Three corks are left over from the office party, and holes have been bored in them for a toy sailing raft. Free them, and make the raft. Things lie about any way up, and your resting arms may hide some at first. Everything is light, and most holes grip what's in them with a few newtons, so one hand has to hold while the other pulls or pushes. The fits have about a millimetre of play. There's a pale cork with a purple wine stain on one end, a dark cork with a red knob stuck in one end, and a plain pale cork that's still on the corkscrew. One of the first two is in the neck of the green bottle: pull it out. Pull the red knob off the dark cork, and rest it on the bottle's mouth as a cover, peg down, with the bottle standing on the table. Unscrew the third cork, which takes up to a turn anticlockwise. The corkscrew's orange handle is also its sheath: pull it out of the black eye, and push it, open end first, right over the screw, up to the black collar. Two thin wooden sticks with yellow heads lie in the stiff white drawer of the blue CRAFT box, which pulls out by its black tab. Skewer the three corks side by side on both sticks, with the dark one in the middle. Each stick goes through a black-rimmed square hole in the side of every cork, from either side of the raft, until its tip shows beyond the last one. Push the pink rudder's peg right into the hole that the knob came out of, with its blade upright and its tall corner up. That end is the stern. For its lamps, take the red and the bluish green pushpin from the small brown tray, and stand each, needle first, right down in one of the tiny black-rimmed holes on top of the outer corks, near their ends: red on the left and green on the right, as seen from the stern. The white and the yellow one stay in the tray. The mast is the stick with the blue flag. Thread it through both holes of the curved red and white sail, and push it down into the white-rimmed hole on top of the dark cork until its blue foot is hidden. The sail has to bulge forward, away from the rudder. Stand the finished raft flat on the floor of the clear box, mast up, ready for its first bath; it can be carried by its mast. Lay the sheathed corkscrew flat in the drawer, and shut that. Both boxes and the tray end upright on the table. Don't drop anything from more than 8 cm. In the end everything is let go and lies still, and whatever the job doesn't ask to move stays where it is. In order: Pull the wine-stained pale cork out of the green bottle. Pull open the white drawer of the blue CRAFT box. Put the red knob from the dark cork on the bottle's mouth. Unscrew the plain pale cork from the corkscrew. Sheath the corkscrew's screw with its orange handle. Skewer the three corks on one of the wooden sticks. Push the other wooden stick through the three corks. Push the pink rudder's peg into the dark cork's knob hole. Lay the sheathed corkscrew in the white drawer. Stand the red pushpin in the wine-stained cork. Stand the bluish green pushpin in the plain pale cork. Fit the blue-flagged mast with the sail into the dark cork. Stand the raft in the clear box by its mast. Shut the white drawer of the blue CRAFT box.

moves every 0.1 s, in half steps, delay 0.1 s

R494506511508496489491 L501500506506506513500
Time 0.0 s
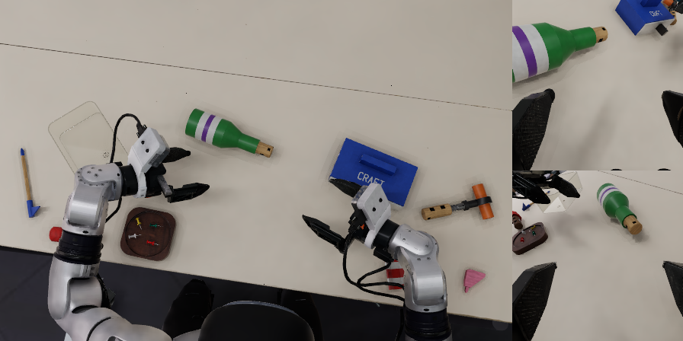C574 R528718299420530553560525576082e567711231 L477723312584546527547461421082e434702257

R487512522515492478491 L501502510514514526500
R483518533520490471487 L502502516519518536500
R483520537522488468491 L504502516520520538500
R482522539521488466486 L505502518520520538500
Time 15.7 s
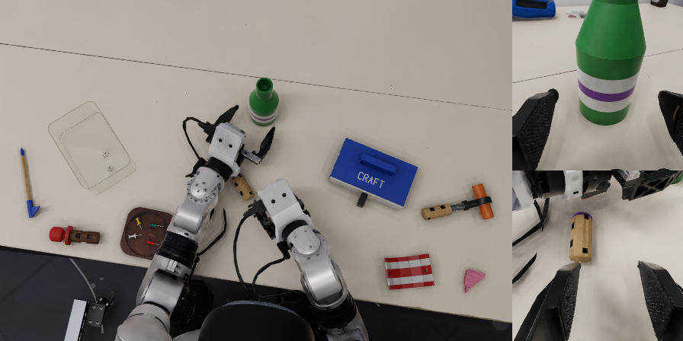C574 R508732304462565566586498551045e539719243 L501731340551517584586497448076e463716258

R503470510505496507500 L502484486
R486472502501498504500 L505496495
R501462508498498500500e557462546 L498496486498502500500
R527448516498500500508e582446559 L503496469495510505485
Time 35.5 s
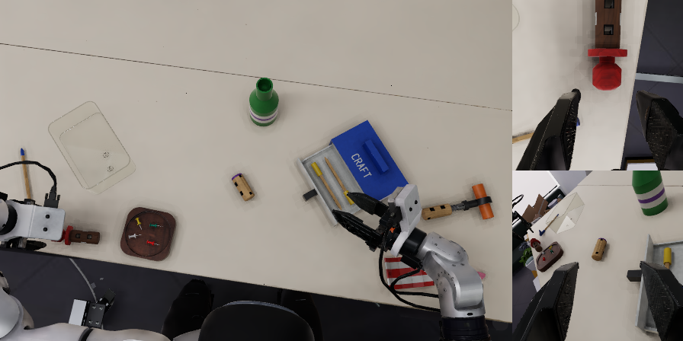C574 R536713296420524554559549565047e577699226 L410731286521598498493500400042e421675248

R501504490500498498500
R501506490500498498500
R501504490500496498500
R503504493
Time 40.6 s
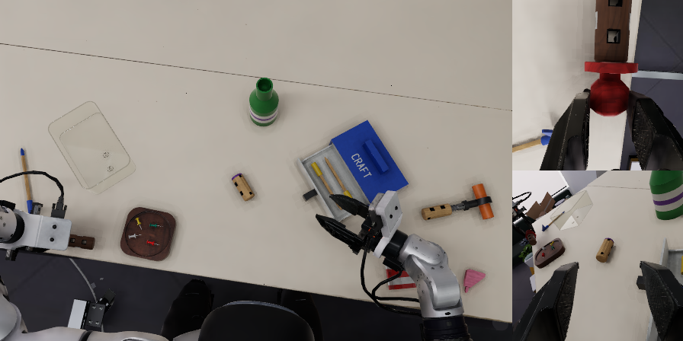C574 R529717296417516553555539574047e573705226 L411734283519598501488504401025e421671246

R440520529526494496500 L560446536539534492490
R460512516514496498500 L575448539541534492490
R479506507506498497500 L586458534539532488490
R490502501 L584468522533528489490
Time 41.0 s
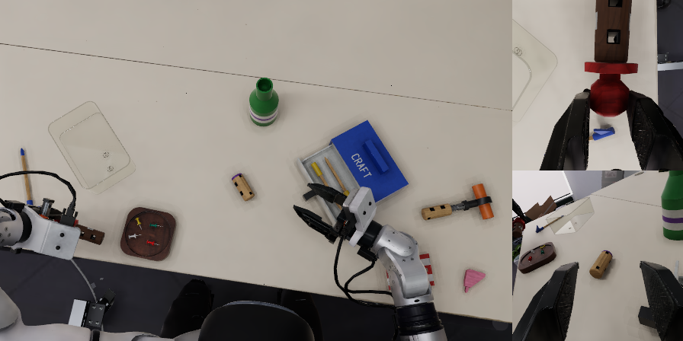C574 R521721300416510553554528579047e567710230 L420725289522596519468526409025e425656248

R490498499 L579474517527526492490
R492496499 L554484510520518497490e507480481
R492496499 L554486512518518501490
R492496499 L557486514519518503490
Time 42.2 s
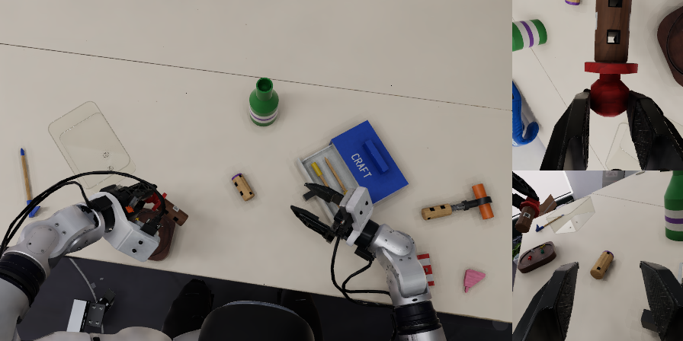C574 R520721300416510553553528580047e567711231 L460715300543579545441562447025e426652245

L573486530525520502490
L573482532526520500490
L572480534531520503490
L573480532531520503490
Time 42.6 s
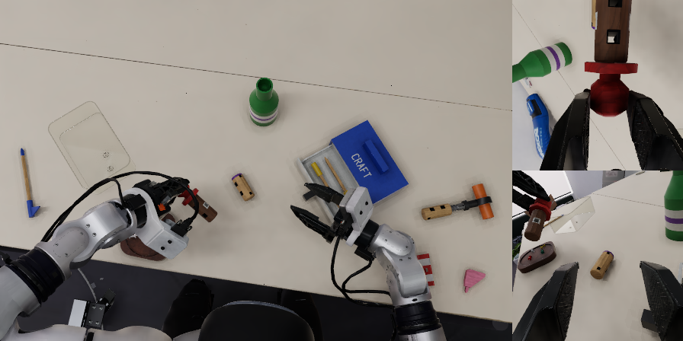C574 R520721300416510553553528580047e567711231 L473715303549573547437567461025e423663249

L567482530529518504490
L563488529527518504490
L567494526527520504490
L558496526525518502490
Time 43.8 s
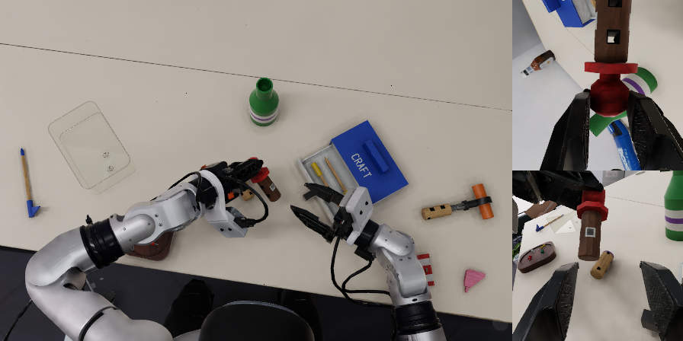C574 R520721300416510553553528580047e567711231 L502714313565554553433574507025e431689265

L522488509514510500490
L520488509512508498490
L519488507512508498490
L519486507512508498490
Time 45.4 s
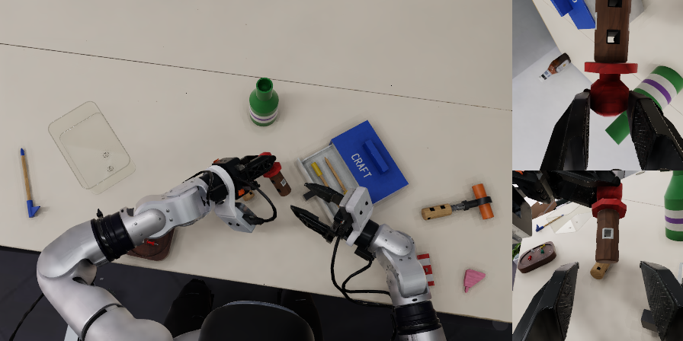C574 R520721300416510553553528580047e567711231 L507713315569549553434572519025e434690268

hold
hold
R487502508
R476502514498502502500
R474506516
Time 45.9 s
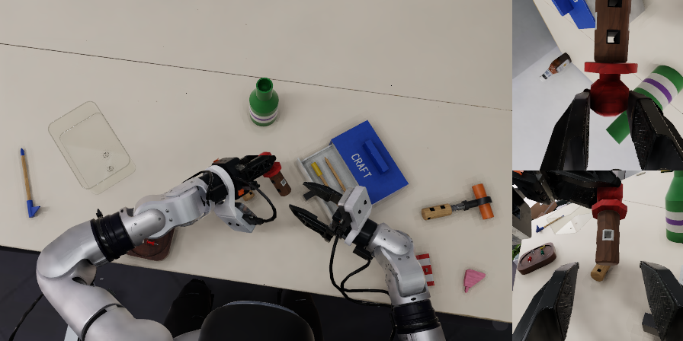C574 R519720301416509553553528580047e567711231 L507713315569549553434573519025e434690268

R477508511494502501500
R483508511
R485506508
R485506508496502501500
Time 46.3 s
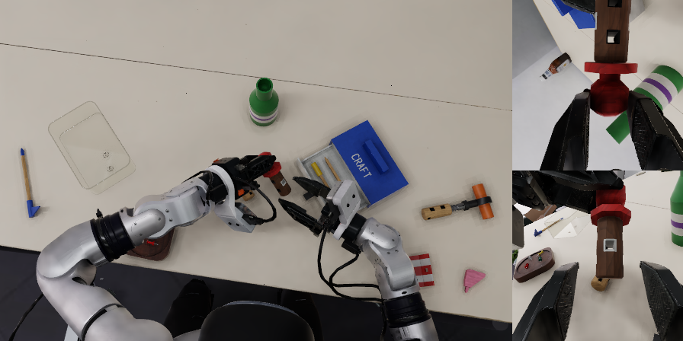C574 R515721303416510553554529579047e564712234 L507713315569549553434573519025e434690268

R485506508
R487506506
R491504505
R493504505
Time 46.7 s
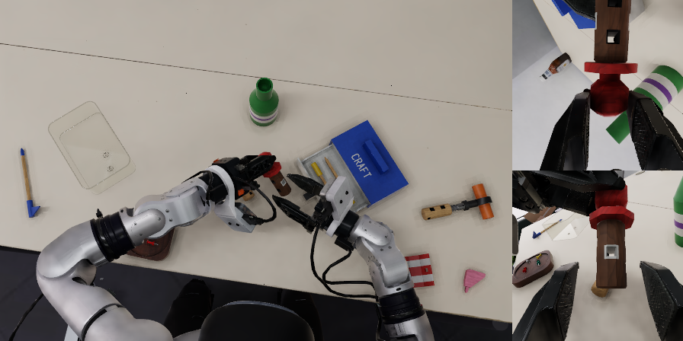C574 R512721305416510554554531578047e563713235 L507713315569549553434573519025e434690268

R496502503498500500460
R498502500498500500460
R500502500500500500466
R500502500500500500479
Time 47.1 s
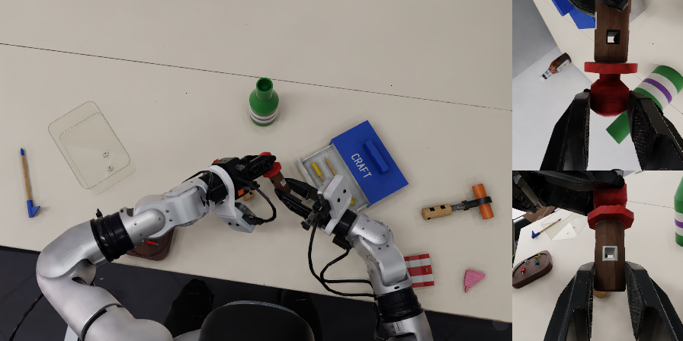C574 R512721305417511554554531578022e563713236 L507713315569549553434573519025e434690268

R500502500500500500479
R500500500500500500479
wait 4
R502502498 L497494505
R503504495 L493490509
R505506495 L492488511
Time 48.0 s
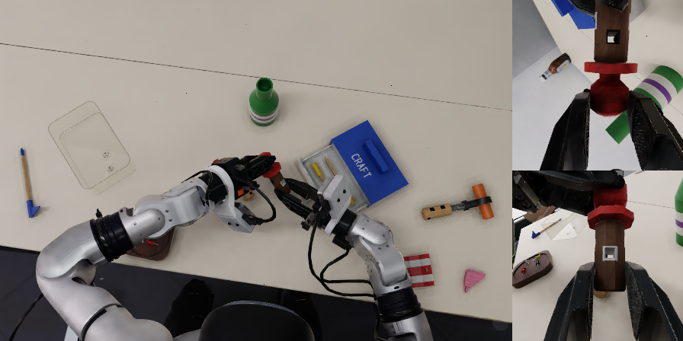C574 R512721305416510554554531578021e563713236 L507713315569549552434573519025e434690268

R507510493 L490486516
R507512493 L489484518
R507510493 L490484516
R505506495 L493488509
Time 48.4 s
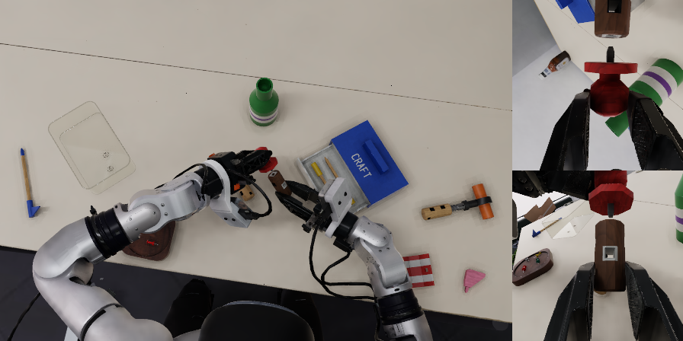C574 R512722304416510554554531578021e563713235 L505711317569549553434573519025e434688268

R506504497 L497492507
R504502497 L499494504
R504502497 L501496504
L501496504
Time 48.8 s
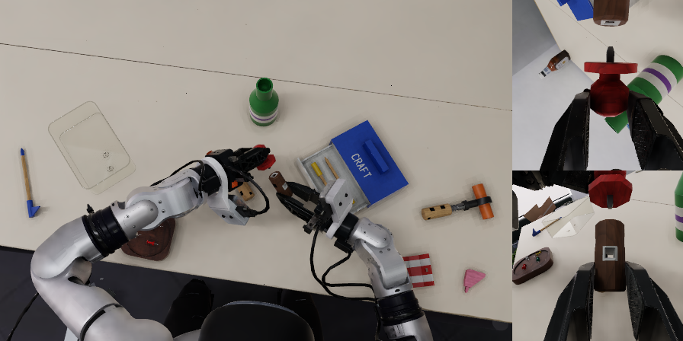C574 R512723304416510554554531578021e563713234 L505710317569550553434573519025e433687268

L501496504
L500496502
hold
hold
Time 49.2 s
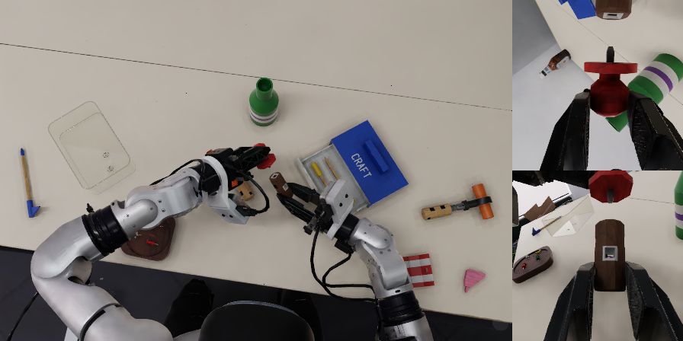C574 R513723304416511554554531578021e563713235 L505710318569549553434573519025e434687269

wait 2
R494498501506490497490 L501490518512498510490
R488498500509480493490 L501480536522494523490
R489502496514468488490 L502470554529492532490
R490508487514464486490 L497470561527492534490
R493512483516462484490 L496468567527492534490
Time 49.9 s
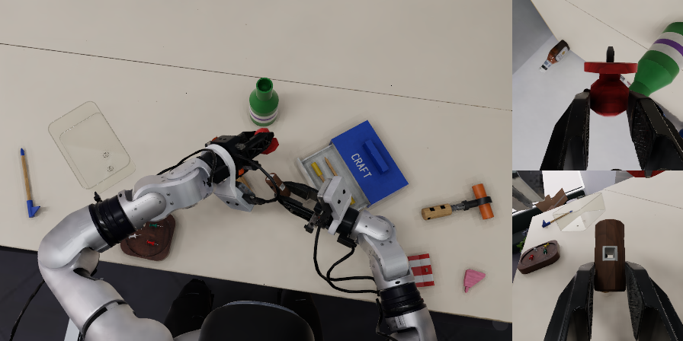C574 R511722303410511543544523586021e564712238 L506704324562549561426562526025e437684273

R493512481516460484490 L496468569527490534490
R496510488508474489490 L495484545516492524490
R496510488508476489490 L491484548518492524490
R495510482510470486490 L494476553522492527490
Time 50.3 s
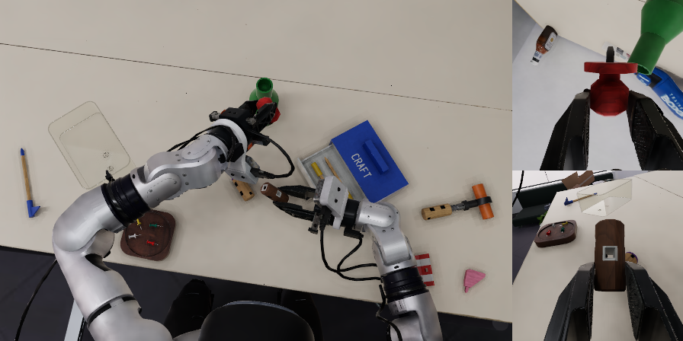C574 R510723300404515525527513595021e564709244 L506698334552549570416545531025e443680278

R493510481515464480490 L495470563529492534490
R493514479515462478490 L495478561529490534490
R494516477515464478490 L492494554530490536490
R494518477513464478490 L491502546530490536490
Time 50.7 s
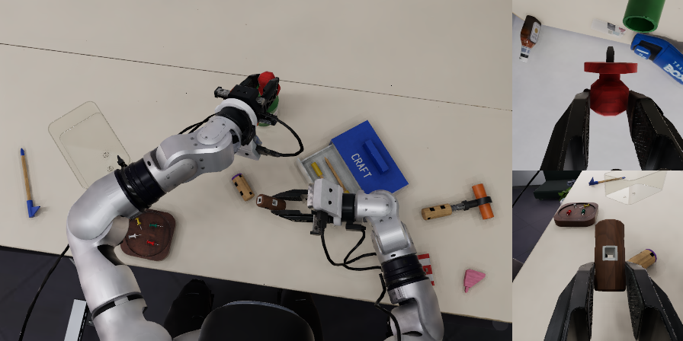C574 R509725296403524506507503600021e564707248 L507693344541545579409525533025e449676282

R494518475513464476490 L491518532527492530490
R494518477512464474490 L493532519522492525490
R494520475512464474490 L496522511516494514490
R494520477512464472490 L495510507509496509490
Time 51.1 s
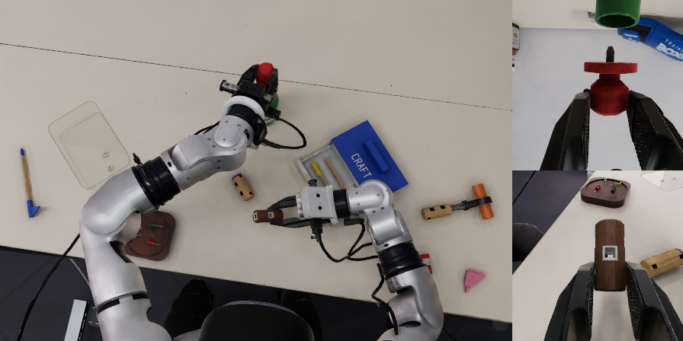C574 R508728292408538487484495599021e563704253 L507697348531540586405505532025e453677283

R494522477510464472490 L497500505505498503490
R496522476510466470490
R498524474510466470490e498468529
R498524474511468468490e498466531
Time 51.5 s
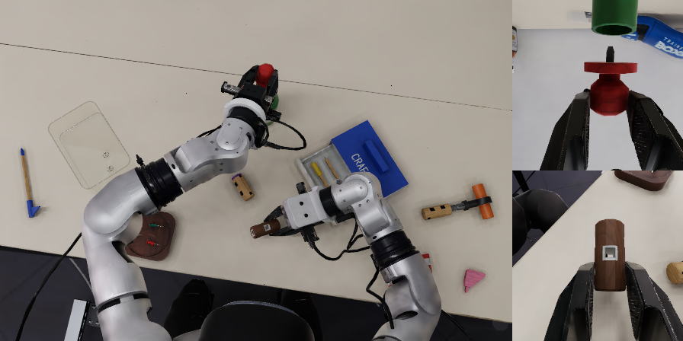C574 R507732287421554471462493592021e561702257 L506698348530539587405503532025e453678283

R496524474509468468490
R492524475506470471490
R498518488505482477490
R501518496504490485490e494480517
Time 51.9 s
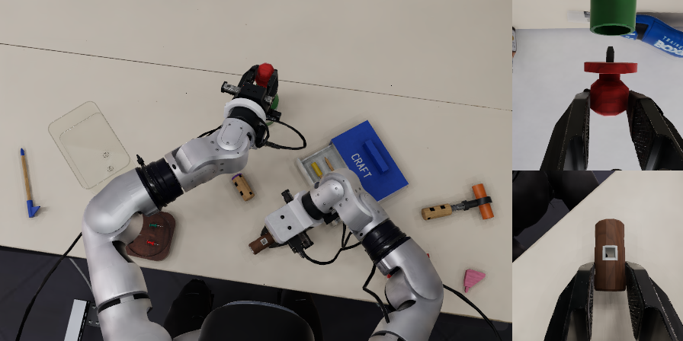C574 R506736282439568461444497583021e561697261 L506698349530539587405502531025e453678283

R502516500503494491490e498480514
R498514502503496493490
R496514501501498496490
R496512503503498495490
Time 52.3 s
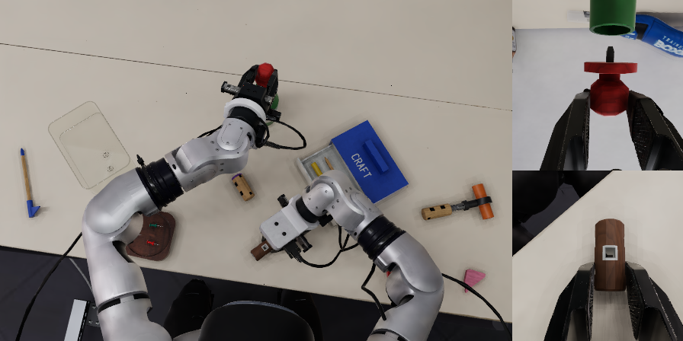C574 R507739280446573458439500579021e560695263 L506698349530539587405502531025e453678283

R499512508
R499514510
R499508510e494490511
R498506510e495488509
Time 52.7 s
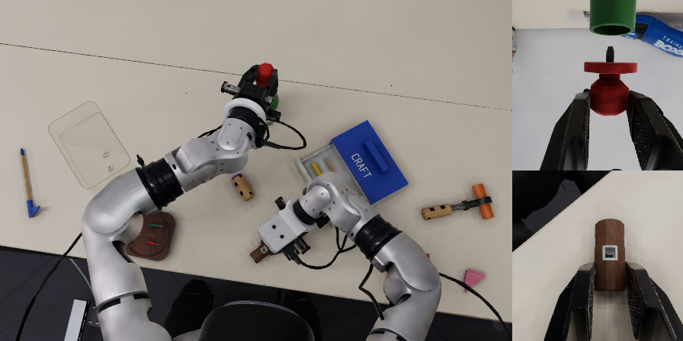C574 R507741279448574457436500577021e559696263 L506698349530539587405502531025e453678283

R499506510
R499506510500506498490
R497506509500506498490
R497506509500506498490
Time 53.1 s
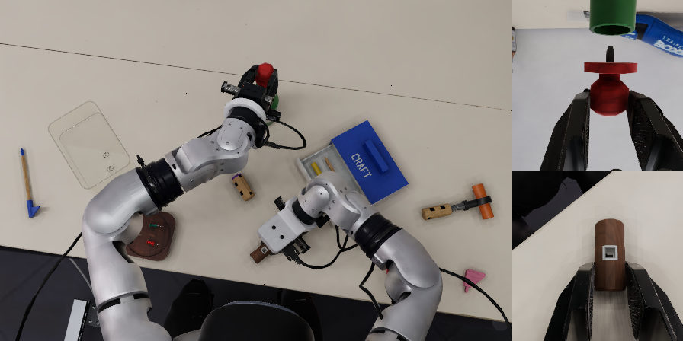C574 R507741279448574457435500576021e559694264 L506698349530539587405502531025e453678283

R497504509500506498490
R497506509500506498490
R497504509500506500490
R497504509500506500490
R497504509500508500490
R497506509500508500490
R498506510500508498490
R499506510500508498490 L500508498
R499506510500508498490 L498516498
R497504509500506500490 L500516498
R497504509500506500490 L499520496
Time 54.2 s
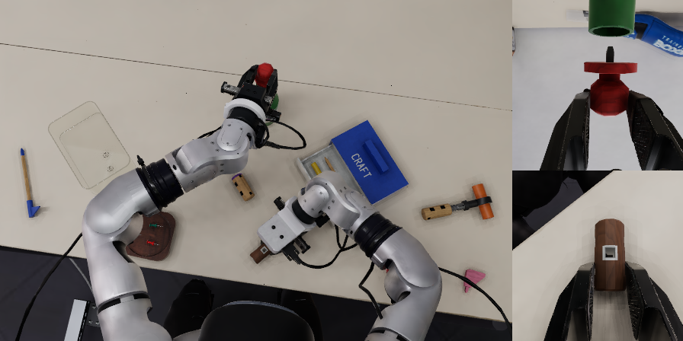C574 R507741279449574457435500576021e559694264 L506698349529538588405502531025e453678283

R497504509500506500490 L500522498
R497504509500506500490 L500520498
R497506509500508498490 L498518498
R497504509500508498490 L498520498
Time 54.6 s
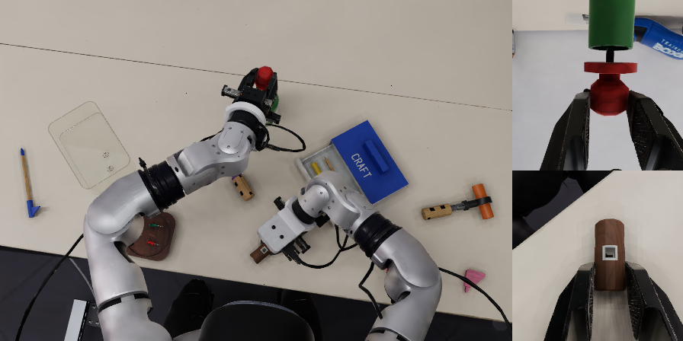C574 R507741279449574456435500576021e559694264 L506701349529538588405502531025e453679283

R497506509500508498490 L498520498
R499506510500506500490 L498514500
R499506510502506500490 L498508500
R499506508500506500490 L498508498
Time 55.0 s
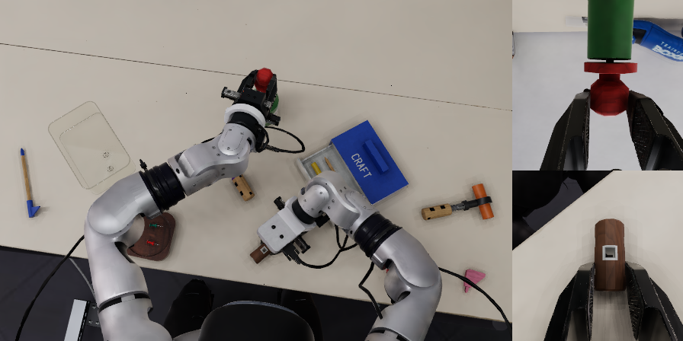C574 R507741279449574456435500576021e559694264 L506702349529538588405502531025e454680283

R497504509500508498490 L498508498
R499506510500508498490 L498508498
R499506510500508498490 L498504498
R499506510502508498490 L498504498
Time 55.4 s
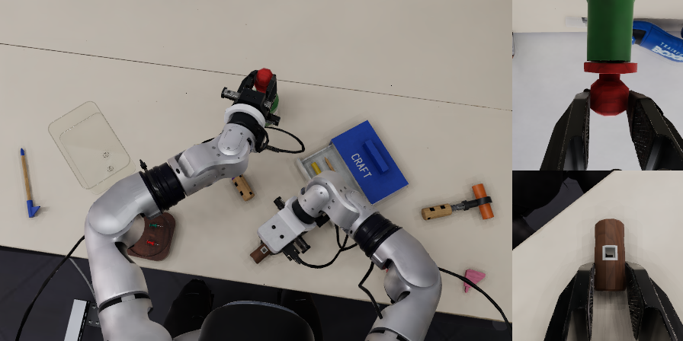C574 R507741279449574456435500576021e559694264 L506703349529538588405502530025e454681283

R498506510502508498490 L498504498
R498506510502508500490 L500504500
R497504509500506500490 L500504500
R497504509500506500490 L500504500
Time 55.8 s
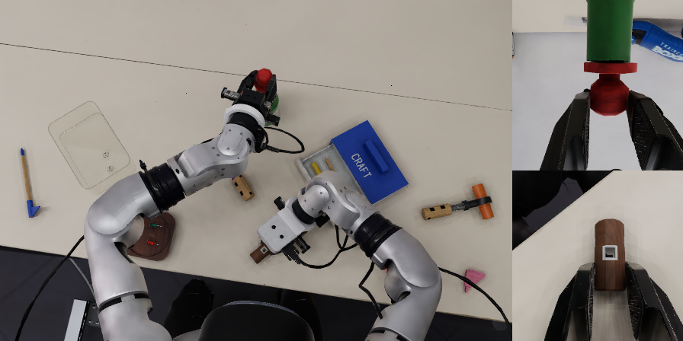C574 R507741279449574456435500576021e559694264 L506703349529538588405502531025e453681283

R499506510500508498490 L500504500
R499506510500508498490 L500504498
R499506510500506498490
R497506509500506500490
R497504509502506500517 L500504500500502500519
R497504509502508500517 L500502500500502500519
R499504508500506498515 L500502500500500500516
R501502508 L501488504
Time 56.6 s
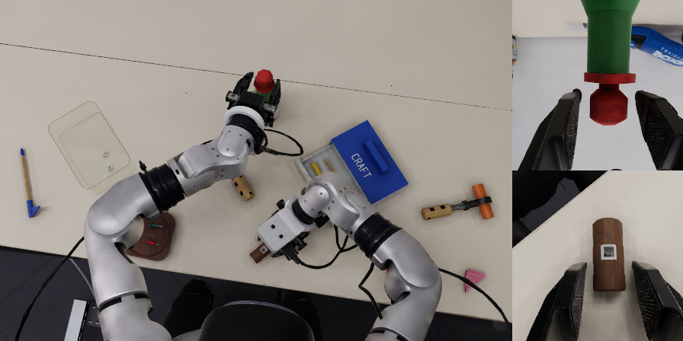C574 R506742280448574458437500578036e559695264 L506705348530540587405502531042e453681283

R503502508 L501488504
R503500506 L502488502
R501500506 L502490502
R501500504 L502492502
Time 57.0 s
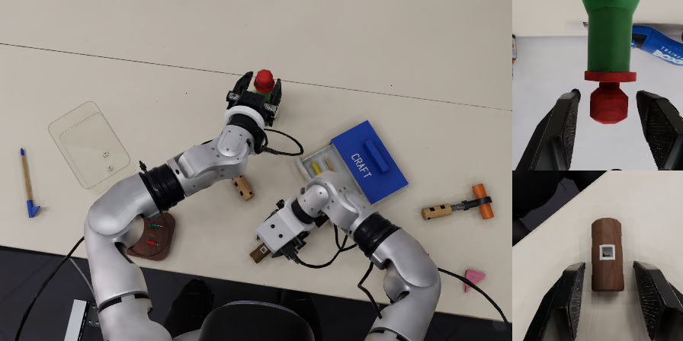C574 R506742280448574458437500577037e559695264 L506704348530539587405502531043e453681283

L502494502
R514476510
R528452522
R540442522507506491500 L493484477
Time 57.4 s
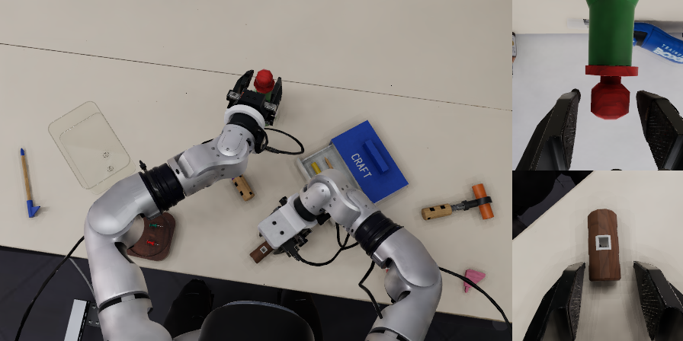C574 R509741282448575459439501579037e560693264 L506703348530538587405502531043e453681282

R541446520515512482500 L483466454
R557460514517512475500 L482462446501512496500
R560468511517508477500e536444485 L492470449502524490500
R565476513515508480500e532448483 L494476458502528488500
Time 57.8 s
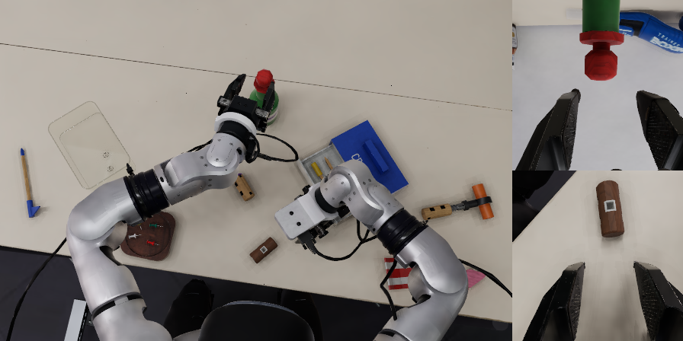C574 R519733286455584469446502584037e566685263 L502697343532535588406502533043e447678280

R568480510513508480500 L488480459504528487500
R567484504508506483500 L483486456504528485500
R572482509510506482500 L481490452504528485500
R550486509508502487500 L489490465504522489500
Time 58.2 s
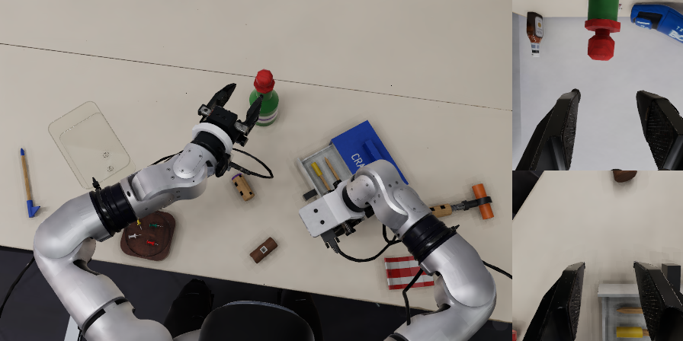C574 R532730289465591479453502588037e571678259 L498693336547530583412508547043e437677274

R552488508508502487505 L486494464504522489500
R562488509508502487505 L477500457504522487500
R579488513510504482500 L464502449506524487500
R554490510508502487500e508476489 L480498461504520489500
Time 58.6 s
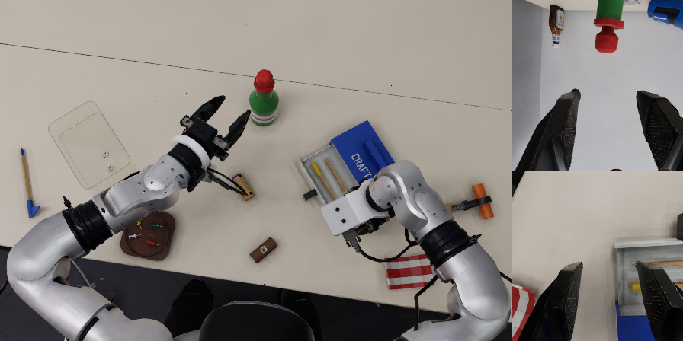C574 R543728290473595484457502590041e574675256 L494693330559524577419512558043e430675267

R556492512508502487500e506476489 L482498462506520489500
R566496508508504485500 L475506457506522487500
R578496509508508483500 L460514449506524487500
R556494510506504485500 L476506461504520489500
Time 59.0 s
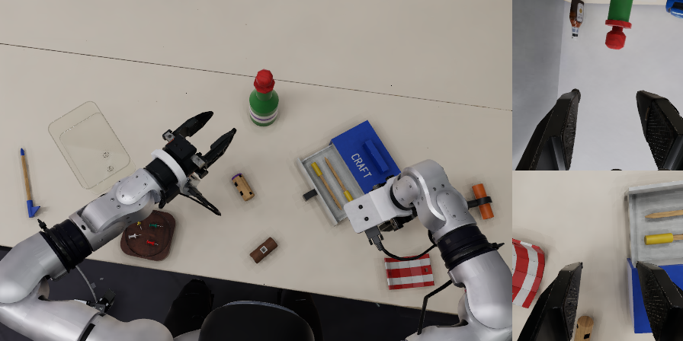C574 R555727292481598490461502592041e576671253 L489693323570517570428515568043e425673259

R558496512508504485500 L474508463504520489500
R569498512509506480500 L468518460504522487500
R583498514511510476500 L457528454504522487500
R558500508506506483500 L471520468503514491500
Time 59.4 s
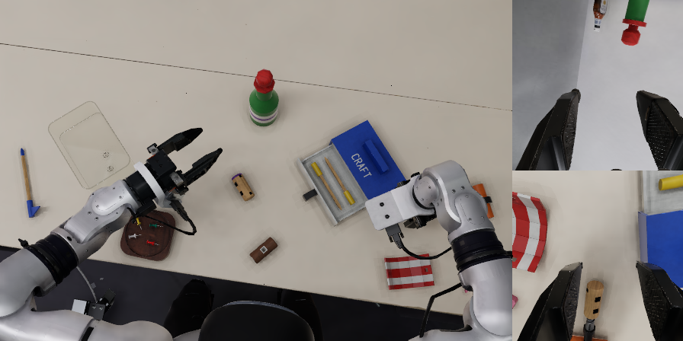C574 R566727294492600495466502594041e577670251 L484694316580508560440517578043e423672254

R556504508507508481500 L471522470503518491500
R556508508509510476500 L470530464502522490500
R560510507508512474500 L464538465502520490500
R545518503507510479500 L474536472502520488500
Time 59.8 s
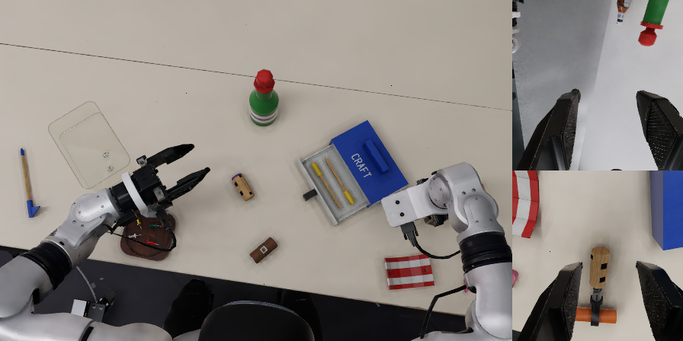C574 R576727296504600501471501596041e577670251 L480697309588500548452516586043e422675253

R531524502505508481500 L480534477502522488500
R522526499504508483500 L481534483501518490500
R514518500502506488500 L482530487499512494500
R508510499501502494500 L491526491497508496500
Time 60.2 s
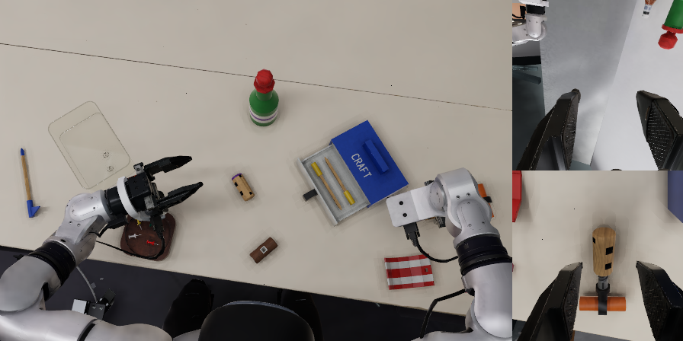C574 R581731297514599504477500597041e578671250 L479700305593491535466515593043e423681254

R502504500 L499524496495508497500
L504522499495508497500
R502502498 L504522499495508497500
L504524499495506497500
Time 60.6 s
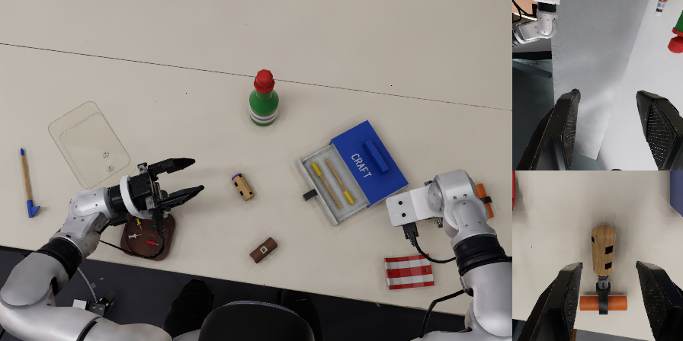C574 R582732297516599504478499598041e578671250 L480702305595488529473514595043e425685256

L502520498496504499500
L498516498
L495514497494500501500
L495512497494500501500
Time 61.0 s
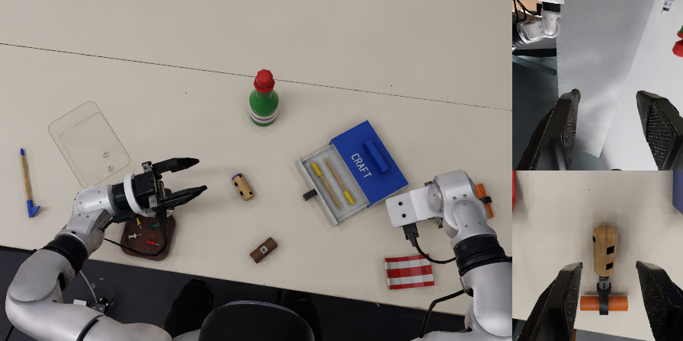C574 R582732297516599504477500597041e578672250 L481703305596486526476513596043e426688257

L495512497494500501500
L495512497494498501500
L496510499494498501500
L496506499
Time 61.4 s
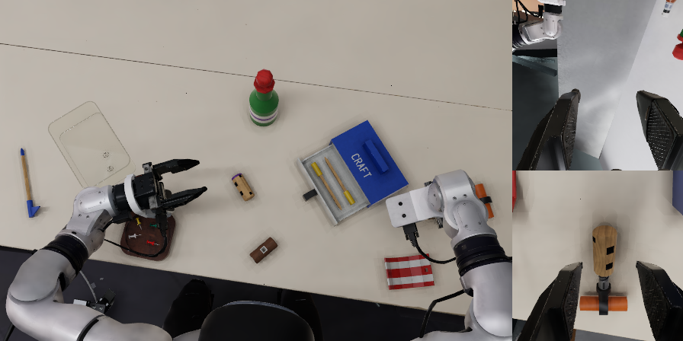C574 R582732297516599504477500597041e578672250 L481704305596486526476514596043e426688257

hold
hold
hold
hold
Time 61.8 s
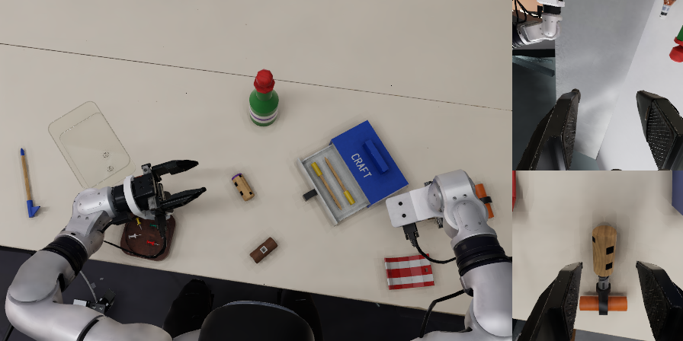C574 R582732297516599504477500597041e578672250 L480705305596487526476516596043e426688257

hold
R504516499504500499500
R506528497508500501500
R508530499508500501500
R508524499508500501500
R508520499506500499500
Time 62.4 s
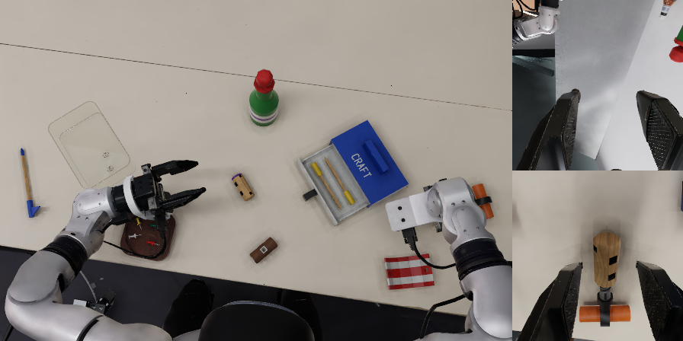C574 R583736296515599508477496597041e578673249 L480705305596487526476516596043e426688256

R506518497506502499500
R506516497506502499500
R506516497
R508512497504500499500
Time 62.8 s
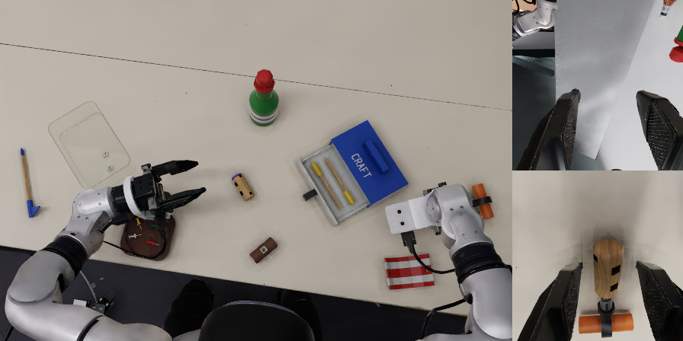C574 R583739296515598511478492597041e578674249 L480705305596487526476516596043e426688256

R508510497
R506508497
R504506497500500500460
R502504498498500500460
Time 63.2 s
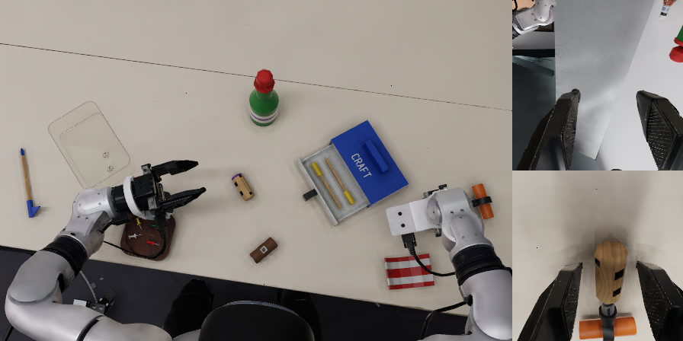C574 R584741296515598513478491597035e579675248 L480705305596487526476516596043e426688256

R502504498498500500471
R502502498498500500479
R502502498500502500479
R502502498500502500479
